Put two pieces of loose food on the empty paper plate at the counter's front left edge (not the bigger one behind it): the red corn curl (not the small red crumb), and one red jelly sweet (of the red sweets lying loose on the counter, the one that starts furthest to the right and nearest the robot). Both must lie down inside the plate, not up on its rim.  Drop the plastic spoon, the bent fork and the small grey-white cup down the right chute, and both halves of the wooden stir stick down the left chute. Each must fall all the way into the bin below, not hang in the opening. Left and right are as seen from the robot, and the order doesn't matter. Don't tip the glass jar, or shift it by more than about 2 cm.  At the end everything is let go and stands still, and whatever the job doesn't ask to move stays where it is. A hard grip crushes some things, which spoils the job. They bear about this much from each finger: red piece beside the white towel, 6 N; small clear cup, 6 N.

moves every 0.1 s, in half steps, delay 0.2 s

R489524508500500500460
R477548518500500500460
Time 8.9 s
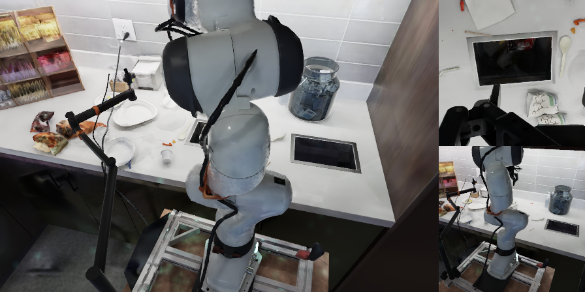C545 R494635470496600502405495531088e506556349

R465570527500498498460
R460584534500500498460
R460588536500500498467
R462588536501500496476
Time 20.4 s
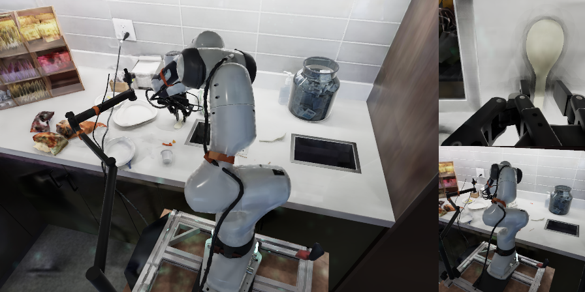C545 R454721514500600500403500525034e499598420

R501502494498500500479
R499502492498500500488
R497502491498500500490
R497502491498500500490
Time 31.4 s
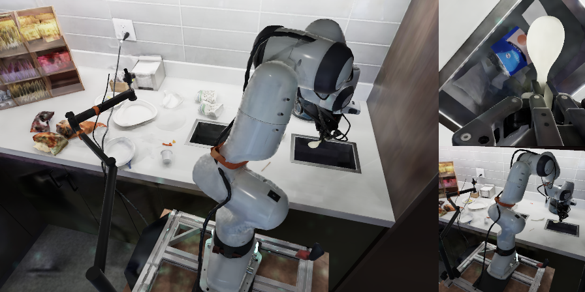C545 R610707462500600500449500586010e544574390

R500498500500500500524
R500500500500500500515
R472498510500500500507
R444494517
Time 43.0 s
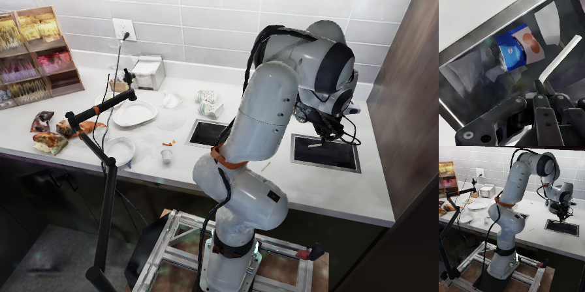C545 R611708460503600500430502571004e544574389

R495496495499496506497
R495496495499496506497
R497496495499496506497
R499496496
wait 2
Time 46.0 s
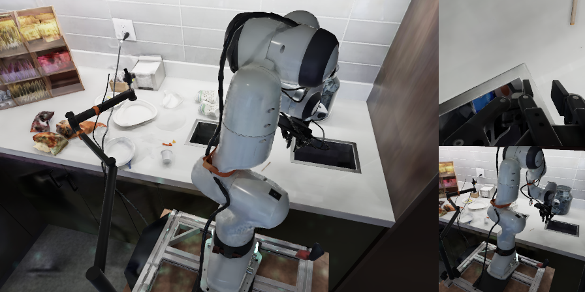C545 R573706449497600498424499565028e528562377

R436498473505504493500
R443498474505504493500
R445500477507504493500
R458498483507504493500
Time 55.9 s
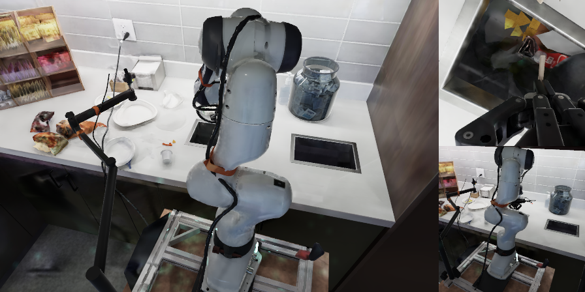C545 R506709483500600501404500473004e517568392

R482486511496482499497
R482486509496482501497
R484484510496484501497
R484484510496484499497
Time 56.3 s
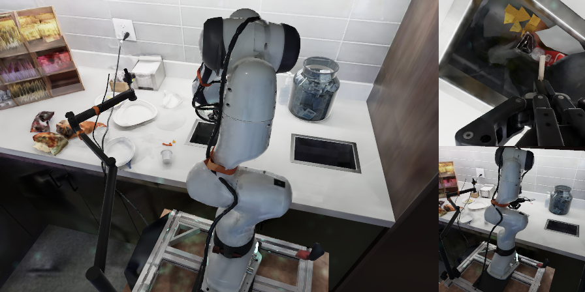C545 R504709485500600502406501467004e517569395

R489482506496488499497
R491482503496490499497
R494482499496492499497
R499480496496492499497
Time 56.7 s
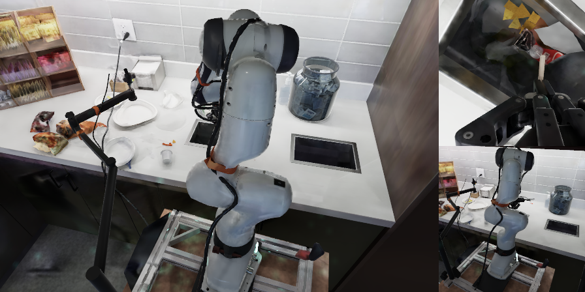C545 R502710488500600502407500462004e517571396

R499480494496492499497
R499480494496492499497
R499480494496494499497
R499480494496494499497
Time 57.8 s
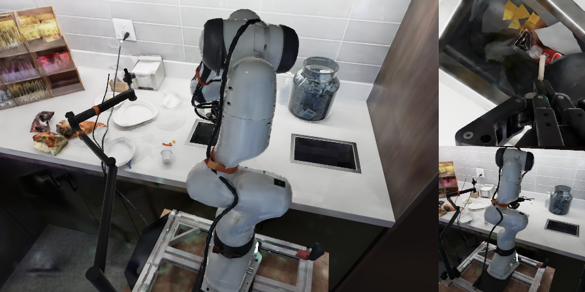C545 R501710488500600501408500461004e517571397

R499484494
R499484494
R499484494
R499484494
R501484494
R503484494
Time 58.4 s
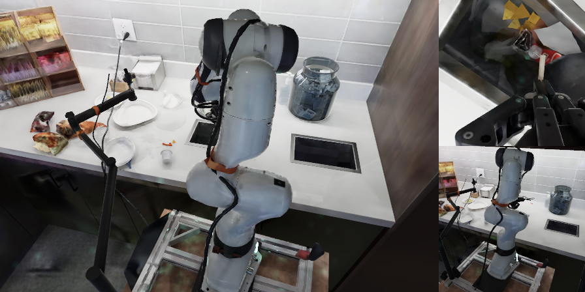C545 R501710488500600501408500460004e517571397

R505486495
R505490495
R503496494
R499502494
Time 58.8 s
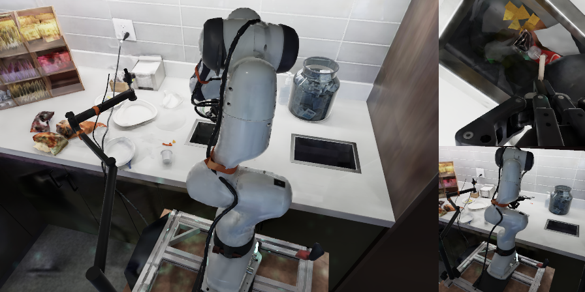C545 R501708488500600500409500458004e517570396

R497504493
R495504495
R497504495
R497504495
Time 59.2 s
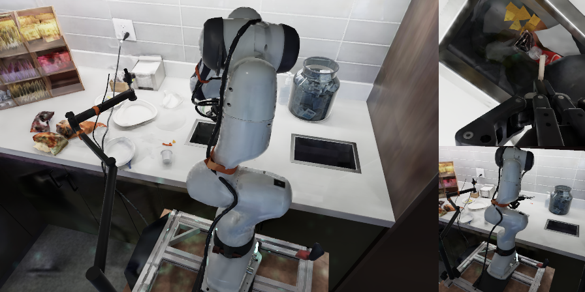C545 R502707488501600500409501458004e517570395

R497504495
R496504497
R496502497
R496502497
R496502497
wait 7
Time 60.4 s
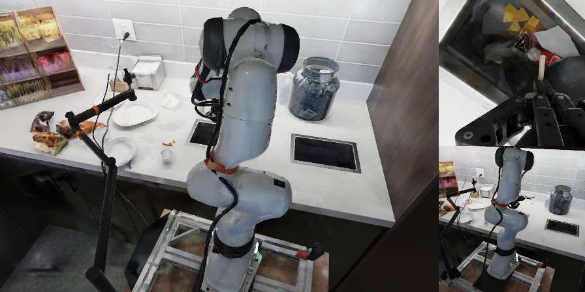C545 R501708487501600499409500458004e517570395

R499500504502500500525
R499500504502500500525
R499500504500500500522
R499500504500500500513
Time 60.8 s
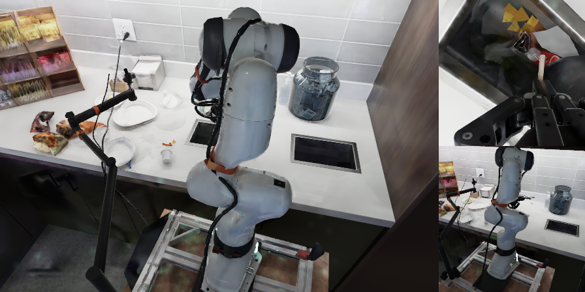C545 R501708487500600499409500459010e517570395

R515498480500488500505
R533494457500474500500
R551490437502464500500
R561486427502460500500
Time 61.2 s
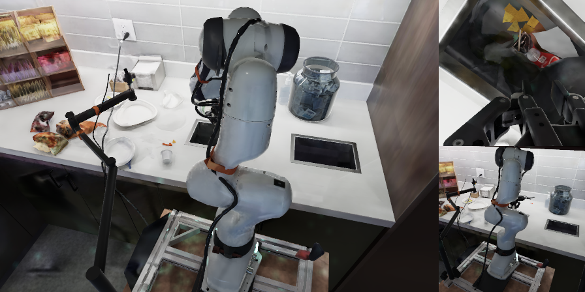C545 R502708486500600499410500456028e517569394

R562486421504458501500
R560488421504458501500
R556492420504456501500
R555494422504456499500
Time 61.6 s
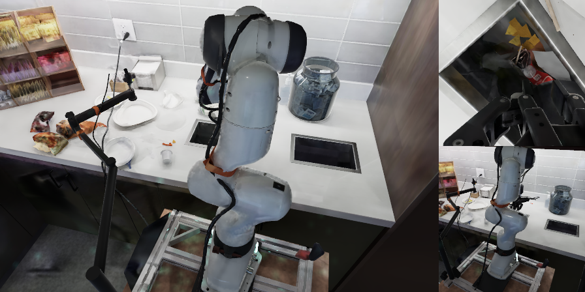C545 R511707476500600498421499439028e518565387

R553498428504458499500
R547498439504462499500
R537500449504468499500
R523498471504478499500
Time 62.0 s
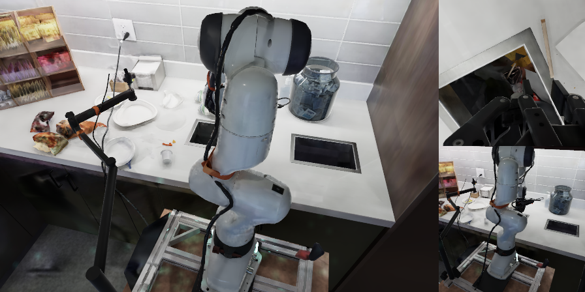C545 R518707465500600498434498425028e517562380

R517498481504482499500
R516498487504484501500
R516498488504486501500
R518498491504486501500
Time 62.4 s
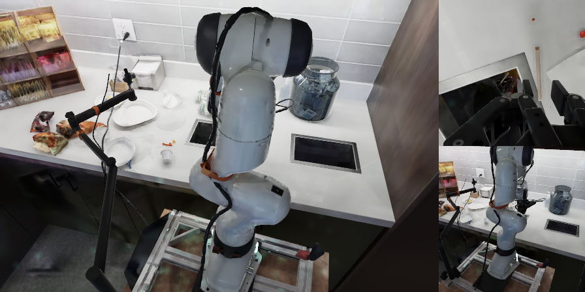C545 R523707457500600498444498417028e516560376

R517498493504488499500
R515498494506490499500
R515498494506490499500
R515498494504490499500
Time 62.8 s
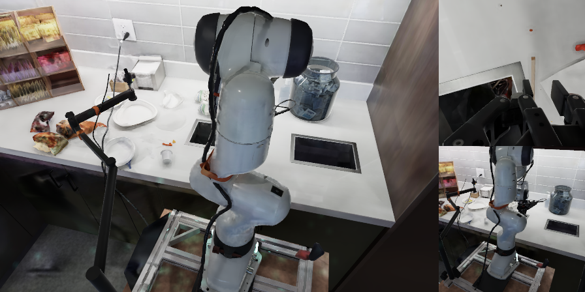C545 R525708454500600497450498414028e516560374

R512496500504492499500
R509494506504496501500
R508494511
R506496511
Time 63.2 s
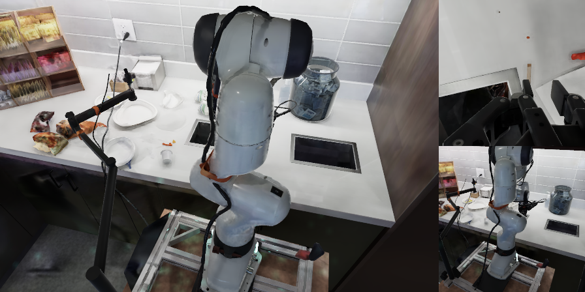C545 R526708451500600498453498412028e515559373

R506496511
R506496511
R506496511
R506496513
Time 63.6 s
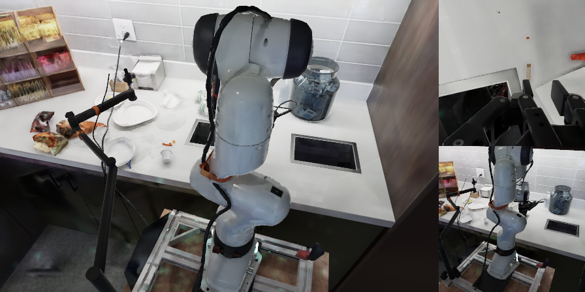C545 R527708451500600498454498411028e515559372

R506496513
R506496511
R504498511
R504498511
R502498511
R502498511
R502498511
R502498511
R502498511
R503498509
R501498506
R499500506
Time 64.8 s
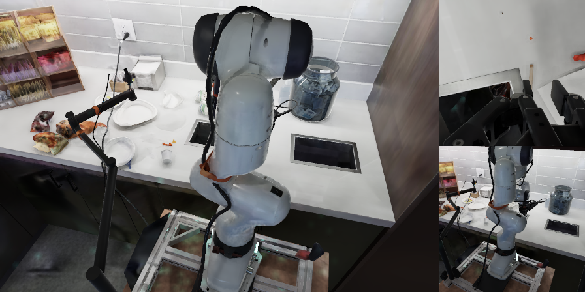C545 R527708452500600499454499411028e515559372

R499500504
R499500504
R499500504
R497500504
R497500504
R497500504
R497500504
R497500504
R497520504
R496538501
R496538499
R497550495
R497552495
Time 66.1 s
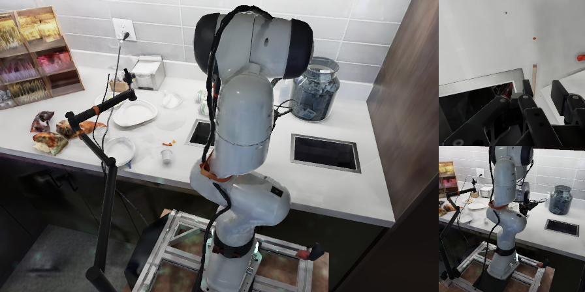C545 R528709453500600501454500411028e516560373

R497552495
R494544497
R494538497
R494534499
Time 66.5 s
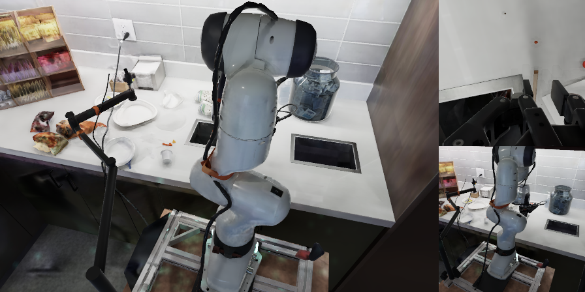C545 R528714452499600500455500411028e519561378

R496528501
R496526501
R496522501
R495520503
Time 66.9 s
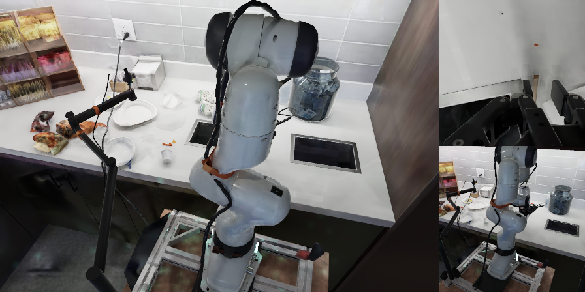C545 R528717452499600500455500411028e521562380

R495520503
R495520503
R495520503
R495520503
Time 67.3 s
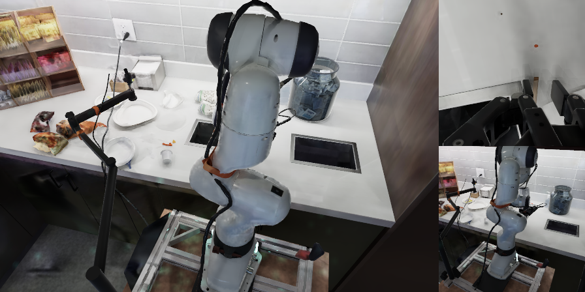C545 R528718452499600500455500411028e521563381

R497520504
R497520506
R497518506
R495516505
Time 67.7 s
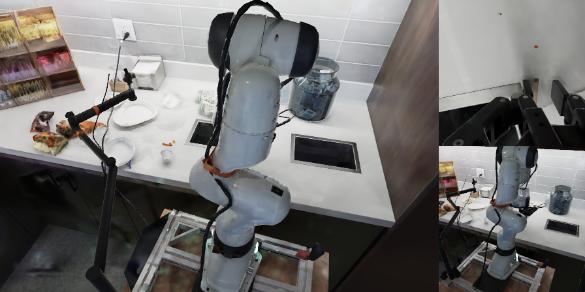C545 R528720451499600500455500411028e522563382

R495514505
R495512505
R497512506
R497512506
R497512506
R497512506
R497512506
R497512506
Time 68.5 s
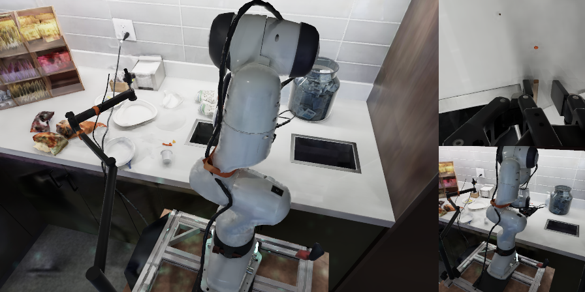C545 R528720451499600500455500411028e522564383

R497508506
R498506502
R498506500
R498506498
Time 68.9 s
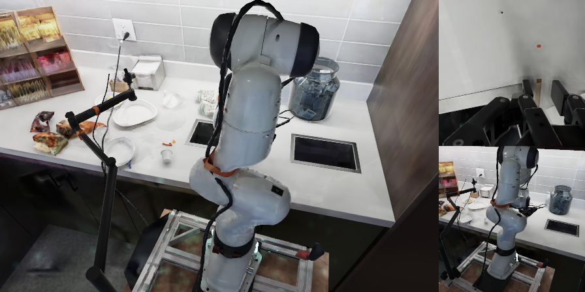C545 R527721452500600500454500411028e522564384

R498506498
R498506498
R498506498
R498506498
R498506498
R498506498
R498506498
R498508498498498500472
R498508498498498500472
R498508498498500500475
R499510496498500502484
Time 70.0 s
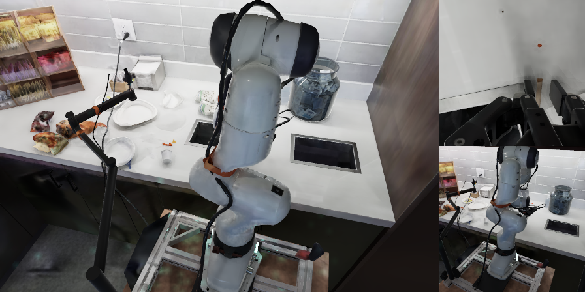C545 R527721452500600500454500411021e522564384

R499502494498500502493e505504507
R499502494
R499502494
R499502494
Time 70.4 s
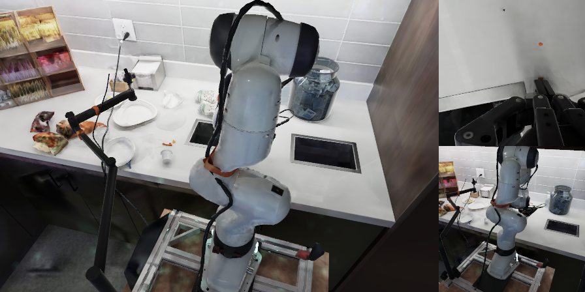C545 R527721453500600500455500411004e522564384

R499502494
R499502494
R499502494
R499502494
R499502494
R499502494
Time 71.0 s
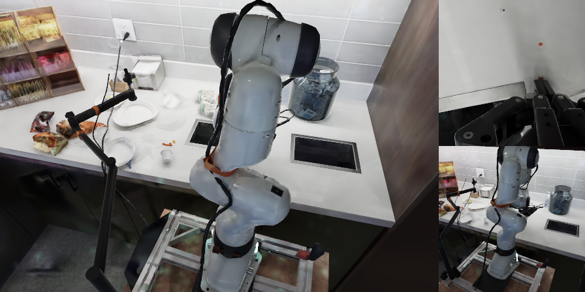C545 R527721453500600500454500411004e523564384

R499502494
R499478494
R499452494
R496428501
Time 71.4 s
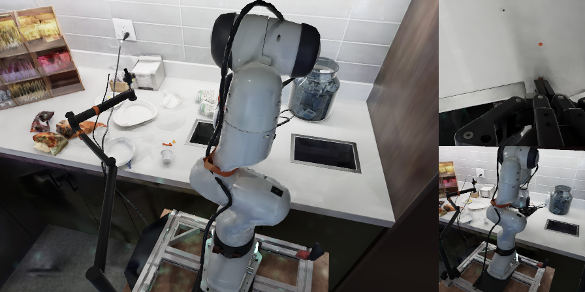C545 R527721453500600500454500411004e523564384

R495404515
R485402542505500495497
R474410559507500495497
R464432573507500495497
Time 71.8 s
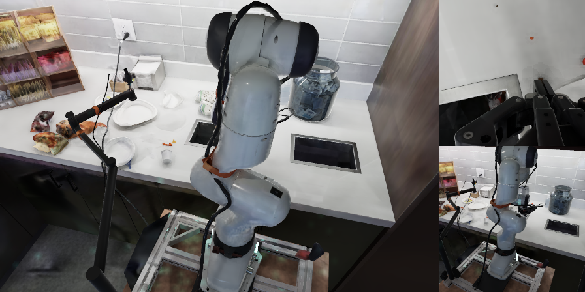C545 R525716452498600497454496411004e520562381

R456452582505502497497
R449468587
R448480593
R452490591
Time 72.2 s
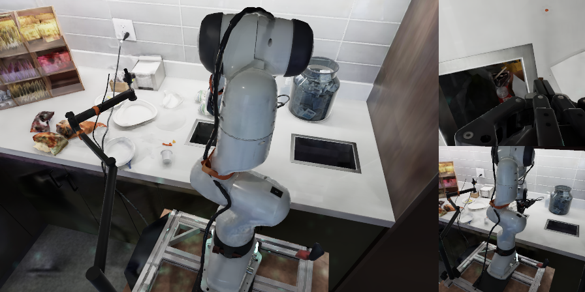C545 R520707461499600498456498410004e517561378

R457496586
R465498575
R478496557
R484494548
